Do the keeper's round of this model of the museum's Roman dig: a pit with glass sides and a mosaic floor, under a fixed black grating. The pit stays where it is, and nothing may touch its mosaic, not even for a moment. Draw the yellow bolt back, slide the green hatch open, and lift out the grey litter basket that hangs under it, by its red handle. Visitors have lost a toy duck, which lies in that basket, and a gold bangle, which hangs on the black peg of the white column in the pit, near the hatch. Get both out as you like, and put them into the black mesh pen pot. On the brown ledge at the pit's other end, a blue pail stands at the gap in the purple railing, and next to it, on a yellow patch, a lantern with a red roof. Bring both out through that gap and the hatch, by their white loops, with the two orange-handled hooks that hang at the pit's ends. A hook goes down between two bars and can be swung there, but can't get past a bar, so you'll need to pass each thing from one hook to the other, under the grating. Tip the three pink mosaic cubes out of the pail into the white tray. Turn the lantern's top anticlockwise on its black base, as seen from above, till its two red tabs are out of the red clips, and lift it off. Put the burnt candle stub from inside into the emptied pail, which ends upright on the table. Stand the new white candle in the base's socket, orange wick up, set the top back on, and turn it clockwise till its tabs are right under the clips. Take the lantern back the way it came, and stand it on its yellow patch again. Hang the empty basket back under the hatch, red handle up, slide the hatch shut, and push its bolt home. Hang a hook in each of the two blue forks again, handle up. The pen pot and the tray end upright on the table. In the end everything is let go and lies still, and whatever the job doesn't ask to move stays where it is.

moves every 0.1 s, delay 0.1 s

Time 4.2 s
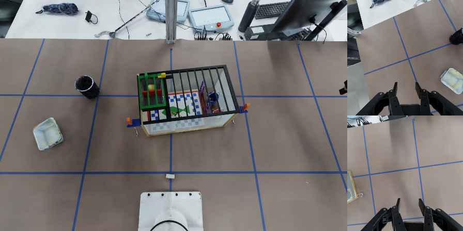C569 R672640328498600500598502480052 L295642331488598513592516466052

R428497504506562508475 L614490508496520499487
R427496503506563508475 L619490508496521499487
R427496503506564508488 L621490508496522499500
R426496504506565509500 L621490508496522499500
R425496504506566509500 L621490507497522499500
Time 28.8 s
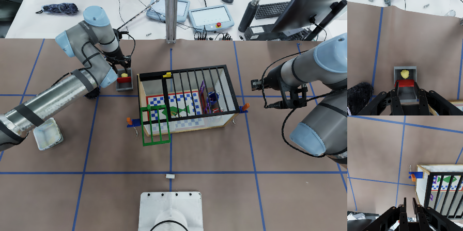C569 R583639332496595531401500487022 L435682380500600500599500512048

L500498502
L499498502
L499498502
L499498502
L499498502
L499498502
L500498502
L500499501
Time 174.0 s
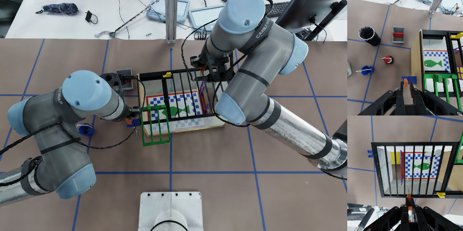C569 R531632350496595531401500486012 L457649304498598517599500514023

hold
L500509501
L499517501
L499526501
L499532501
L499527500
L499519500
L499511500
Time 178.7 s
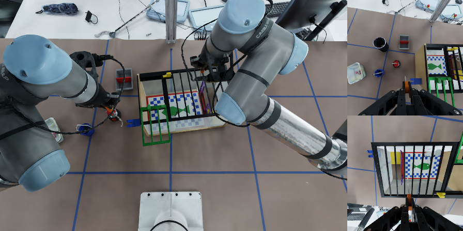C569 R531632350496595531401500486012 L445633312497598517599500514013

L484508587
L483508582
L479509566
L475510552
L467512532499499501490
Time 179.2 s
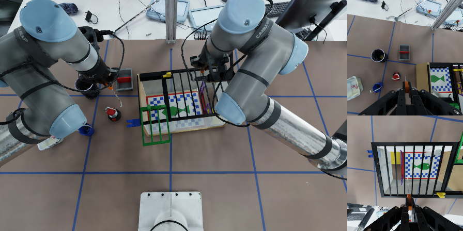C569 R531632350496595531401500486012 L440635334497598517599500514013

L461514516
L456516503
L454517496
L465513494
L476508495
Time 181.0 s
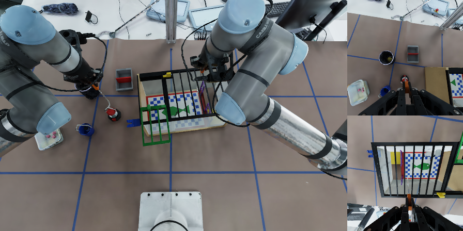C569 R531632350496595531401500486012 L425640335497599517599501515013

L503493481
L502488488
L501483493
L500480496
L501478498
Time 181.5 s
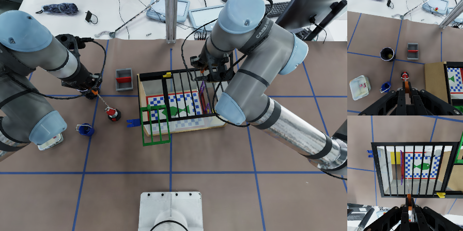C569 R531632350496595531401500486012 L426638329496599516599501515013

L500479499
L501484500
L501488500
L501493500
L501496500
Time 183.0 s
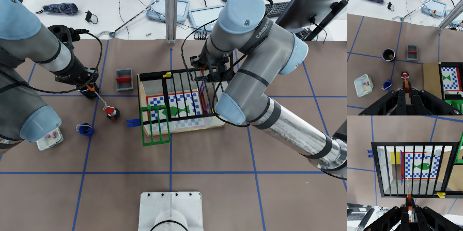C569 R531632350496595531401500486012 L426630329496599516599501515013

L500450501
L500439501498500500490
L500426502
L500417502
R502500500500500504490 L500413502498500500490
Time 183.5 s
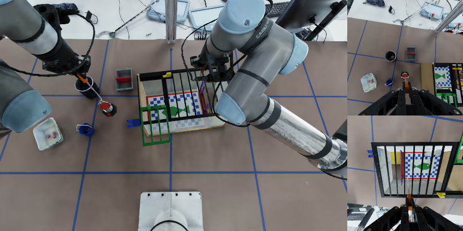C569 R531632350496595531401500486012 L426615329496599515599501515013

R505500501499500509490 L500412502
R510502501498500518490 L502418502
R515503502497500526490 L504425502498501499490
R518507502496500532490 L511436503
R520510502495499536490 L518445504
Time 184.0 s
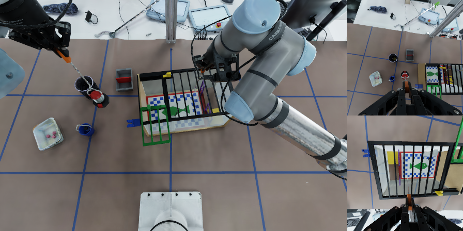C569 R533632350484594529402487486012 L426590330497599513599501514013

R518516500494499538490 L528456505
R517522499494499540490 L536464507
R509526496494499539490 L546475508
R503530493494499537490 L554483510
R499527492495500531490 L567490512
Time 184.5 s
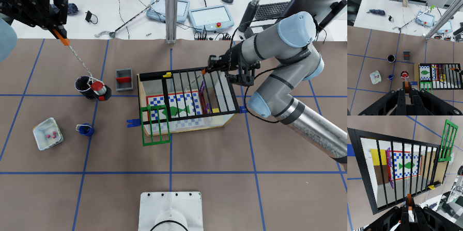C569 R536638351445580524417446488012 L436576332497599513599501514013

R496524492496500525490 L577496513
R496518493497500517490 L584498514
R497512494498500510490 L588499514
R498508496499500505490 L583500513
R499505497 L577500512
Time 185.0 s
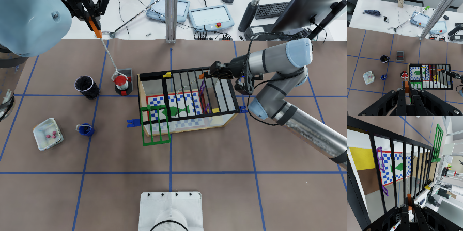C569 R536644349430568522429430490012 L457574336497599512599501514013

R500503499 L564501510
R500502499 L554502508
L541507506
L531512504
L520522502
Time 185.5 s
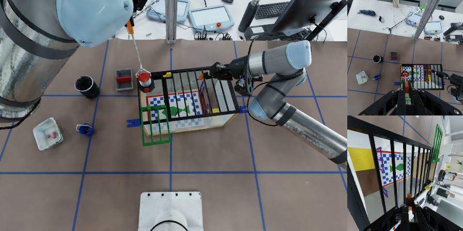C569 R535644349429567522430429490012 L475574339497599512599501514013

L511530501
L506543500501500501490
L502555499
L501564498
L500569497
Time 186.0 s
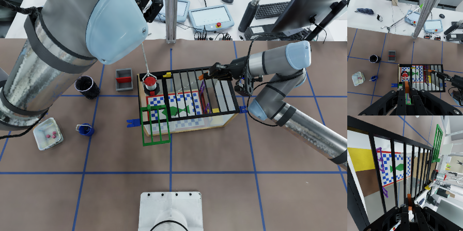C569 R535644349429567522430429490012 L479584340497599513599501514013

L500573497501500500490
L500574497
L500575497502500500490
L500575497
L500568497
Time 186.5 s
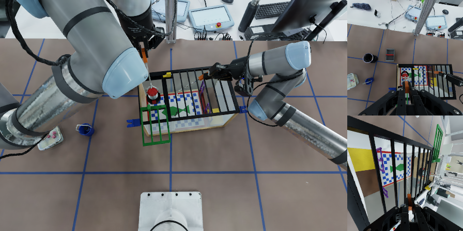C569 R535645349429567522430429490012 L479607339497599515599501514013

L500562497
L499550497501500498490
L498540497501500496490
L496529497502500489490
L494521496502500484490
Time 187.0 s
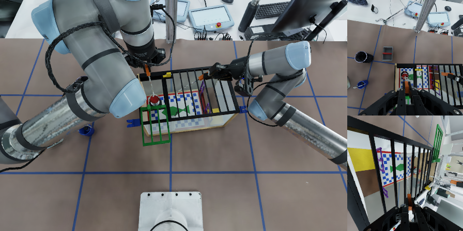C569 R535645349429567522430429490012 L479621339498599516599499514013

L492518495503500475490
L490518494504500468490
L489521494505500464490
L490523493505500462490
L492527492505500461490
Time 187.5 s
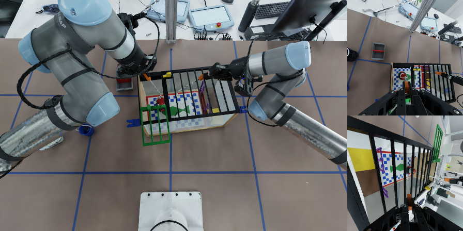C569 R535645349429567522430429490012 L477628338528594520594469513013

L495529491505500460490
L498534491505500460490
L502537490505500460490
L504536490504500465490
L505533491503500469490
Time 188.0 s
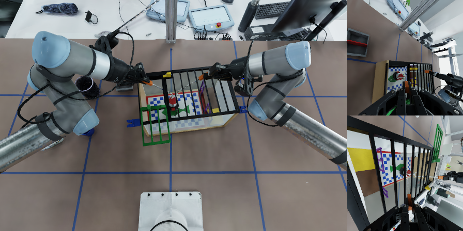C569 R535645349429567522430429490012 L477636336560576525576436510013

L503525493502500479490
L501517495501500486490
L500511497500500493490
L499507498500500496490
L499505498
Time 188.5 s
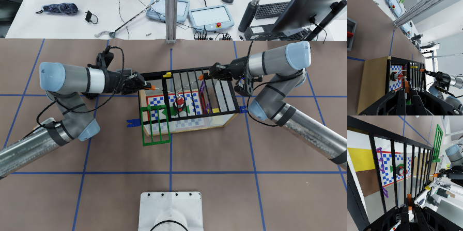C569 R535645349429567522430429490012 L479642335575560527560421508013

L499504498
L500504499
L500504499
L500504499
L500503499
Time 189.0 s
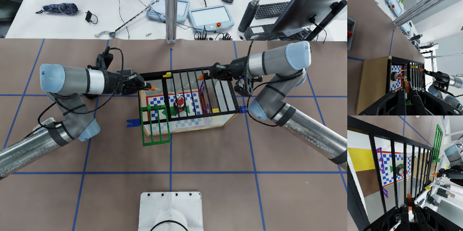C569 R535645349429567522430429490012 L478643335576559527560420508013

L500503499
L500502499
L500502499
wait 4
R501500495 L499500500
R501500490 L498500500
R502500485 L499500500
R502501482
R503501480
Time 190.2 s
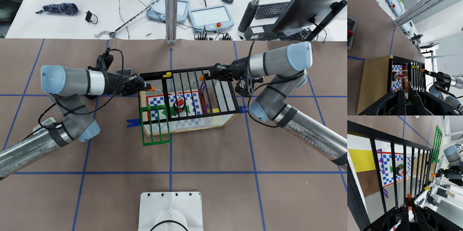C569 R536644347429567522430429490012 L478644334576560527560420508013

R504500480
R506497483500499498490
R507495485
R509493490500499497490
R510491493500500497490
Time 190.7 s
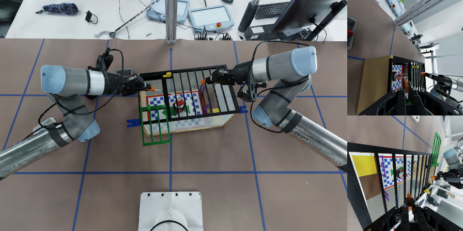C569 R537643342429567522430430490012 L478644334576560527560420508013

R511492497500500500490 L500499500500500501490
R513493500500500503490
R511495500499500505490 L501498500499500504490
R509498500499500507490 L502497501499500506490
R508500501499500507490 L502496501499500508490
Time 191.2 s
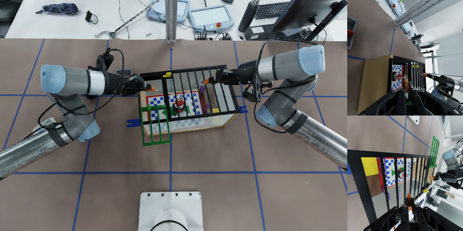C569 R540641341428566521431429490012 L478643334575561526561421509013

R506502501499500508490 L503496501499500508490
R505503501499500508490 L505498501499500509490
R504504500498500508490 L506500501499500509490
R501504500499500506490 L508502502499500508490
R499503500499500505490 L510504502499500507490
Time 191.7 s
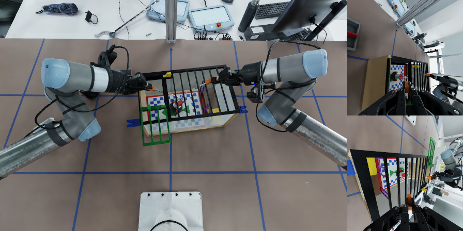C569 R542641341423561521437423491012 L480643334569568526568427510013

R499502500499500503490 L510507502500500504490
R498502499 L511509502
R499502499 L509509504500500499490
R499501499 L507510508
R499501499 L504507511
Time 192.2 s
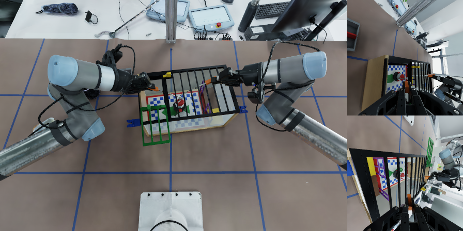C569 R542642341422559520439422491012 L482645335567570526570429510013

R499501499 L502504514
R499501499 L500502516
R499501499 L498500519
R499501499 L497500519
R499501499 L496501519500500499490
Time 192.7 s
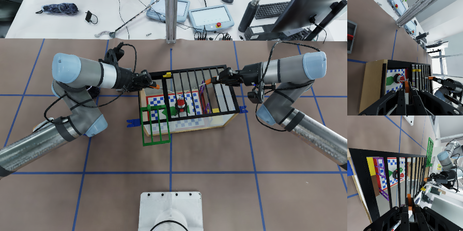C569 R542642341422559520439422491012 L483646340568569525569428510013

L497501515
L497501511
L498501507
L499500504
L499500502
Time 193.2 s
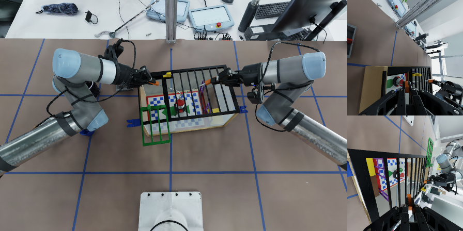C569 R541642341422559520439421491012 L482646343568568525569428510013

hold
hold
hold
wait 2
R502498501501500499490 L497493500500500507490
R504495502501500497490 L494485499499500513490
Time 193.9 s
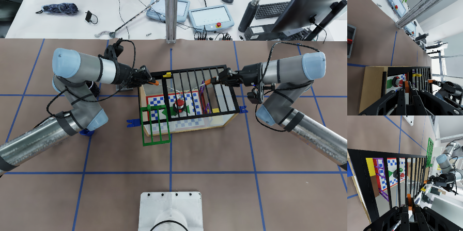C569 R541642341422559520439421491012 L482646343568569525569428510013

R507490503502500493490 L491473497497500524490
R510484505502500488490 L488462496496500533490
R510480506502500484490 L492455495494500540490
R509477506503500481490 L495451494494500544490
R505475505503500478490 L501450493493501546490
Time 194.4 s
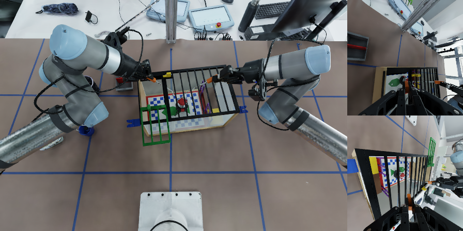C569 R543639342427565521432427490012 L480639343549584523584448512013

R502473505503500476490 L506448493493501548490
R497472504504500472490 L506448493493501544490
R493471503505500470490 L506447491494501539490
R488472502505500467490 L500439488495501527490
R483474500505500465490 L494431486497500517490
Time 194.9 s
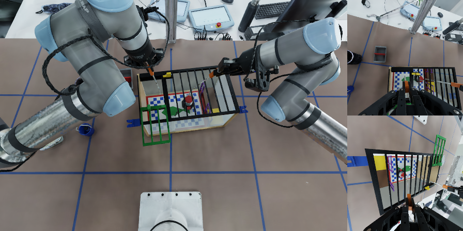C569 R542630344449583525414451488012 L481623343505598517599493514013

R480479497505500466490 L490430487498500509490
R479482496504500467490 L487430489499500504490
R482487496504500472490 L482442486
R484490496503500476490 L476454483
R489494497502500484490 L465469476
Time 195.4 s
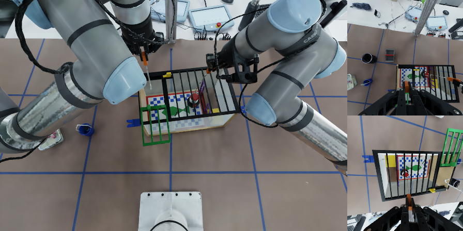C569 R537625344476593529403479487012 L478605339497599515599501514013

R493496498501500490490 L455482470
R496498498501499494490 L440491461
R497499499 L428496454
L427504452
L430511452
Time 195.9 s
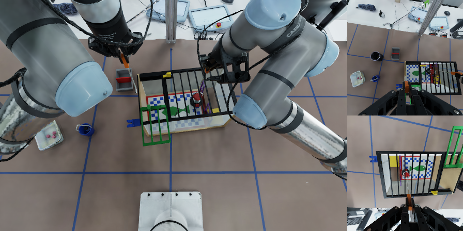C569 R535624344487595530401491486012 L461599328497599515599501514013

L442523456
L453534460
L469549465
L482560469
L492573471
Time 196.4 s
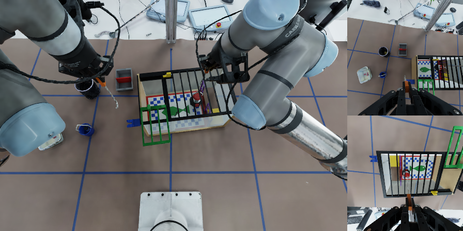C569 R534624344487595530401491486012 L447608317497599515599501514013

L498583472
L501589472
L502592472
L502592474
L502589474
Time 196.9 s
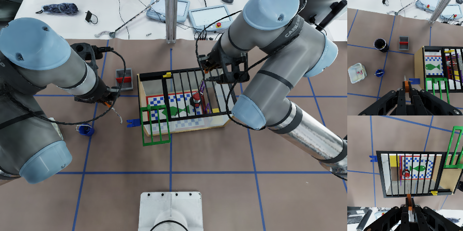C569 R534624344487595530401491486012 L446631310497599516599501514013

L502576478
L503563482
L506543488
L510528493
L517517497
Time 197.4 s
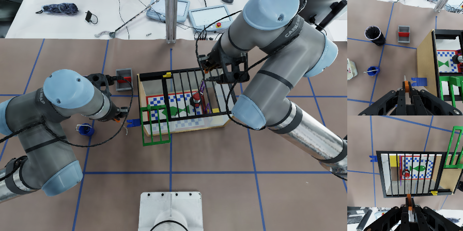C569 R534624344487595530401491486012 L447652304497599516599501514013

L523511500
L528507502
L530506502
L524507502
L518508501
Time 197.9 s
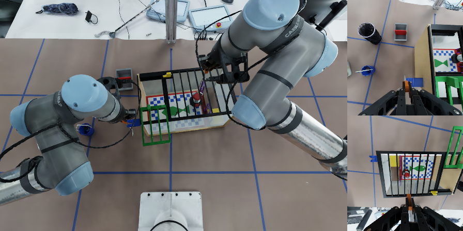C569 R534624344487595530401491486012 L454655304497599515599501514013

L511509500
L506508499
L503507499
L502505499
L501503499
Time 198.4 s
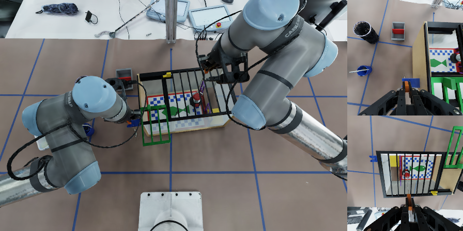C569 R534624344487595530401491486012 L457657305497599515599501514013

L501502499
L501502499
L500502499
L500501499
L501501499
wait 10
L499500500500500500514
L499500500500500500509
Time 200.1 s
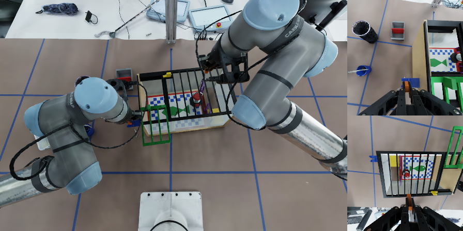C569 R534624344487595530401491486012 L457658304497599515599501514013

L499500500500500500509
L499500500500500500509
hold
hold
hold
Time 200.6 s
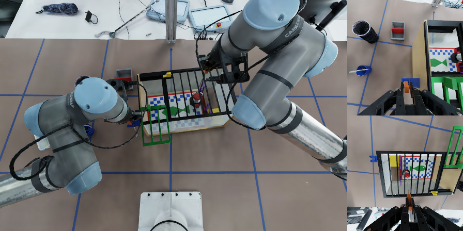C569 R534624344487595530401491486012 L457658304497599515599501514021

hold
hold
hold
hold
hold
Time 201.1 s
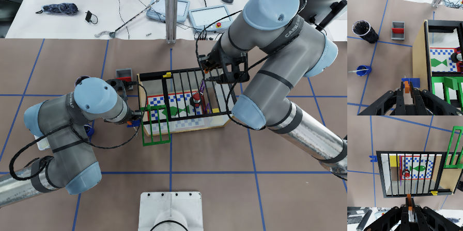C569 R534624344487595530401491486012 L457658304497599515599501514021

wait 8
L501487500
L501473500
R494499499501501494490 L498461500
R488499498502501488490 L496454500
R478501497503500477490 L483462501
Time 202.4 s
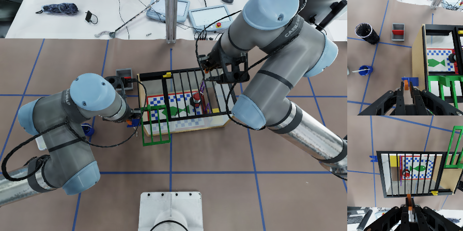C569 R534624344489595530401493486012 L457653304497599515599501514021

R470503494504500469490 L471472501
R465508493505500460490 L446482503
R462513492506499454490 L425489504
R464518492506499453490 L409493505
R467521492506499453490 L400494506
